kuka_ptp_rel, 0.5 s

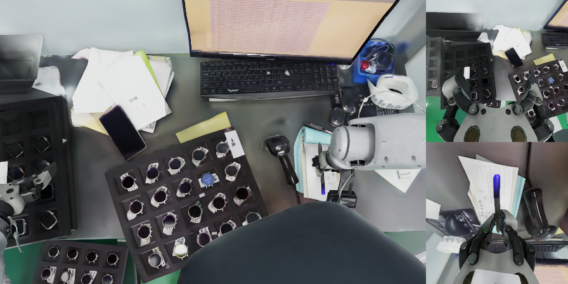R joints 46 -37 -83 -118 -113 -35 -10, 281 -336 57, 0 0 -100, 36 93 0, 8. L joints 79 -54 -111 -124 38 -6 -75, 463 346 323, 79 -22 -57, -26 -96 0, 121. Camera 188 28 1002, 27 -10 -96, -33 -94 0

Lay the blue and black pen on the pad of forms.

R: PTP_REL {A1 -1.13, A2 -0.37, A3 0.24, A4 0.67, A5 -0.66, A6 0.74, A7 -0.15}
R: GRIP(0.0)
